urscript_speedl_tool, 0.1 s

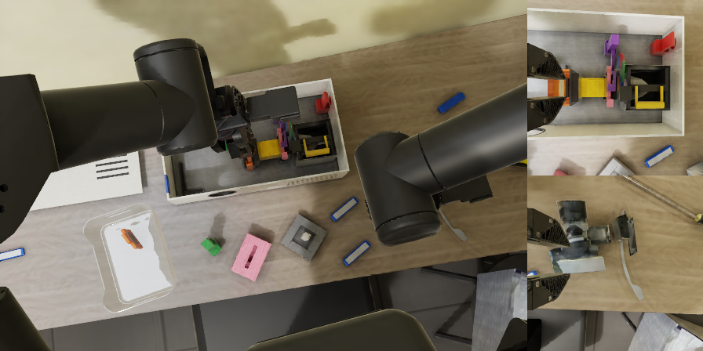R 273 874 62, 30 95 -1, 23 -8 -97, 33. L -32 840 206, 21 98 3, 16 0 -99, 22. Camera 990, 0 99 17, 100 0 0

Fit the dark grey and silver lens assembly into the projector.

speedl(in_tool([0.019, -0.004, 0.011, 0.18, 0.12, -0.04]), a=5) # right
rq_move(177) # right
speedl(in_tool([0.003, 0.004, 0.002, -0.02, 0.02, -0.02]), a=5) # left
rq_move(255) # left
